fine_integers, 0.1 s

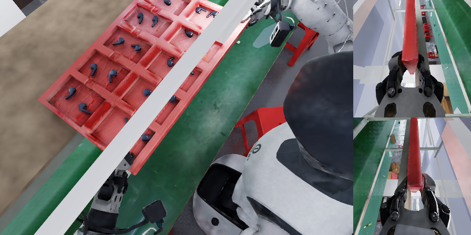R 380 -238 596, 38 92 0, -1 0 100, 27. L 393 239 594, 37 -93 0, 0 0 -100, 27. Camera 244 249 1044, 21 -31 -93, -82 -57 0
38029,-23811,59627,3930,20057,20017,2717,39308,23859,59387,-3871,20146,-20103,2693

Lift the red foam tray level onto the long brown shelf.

41219,-23860,59324,3954,20075,20050,0,42466,23911,59208,-3845,20127,-20152,0
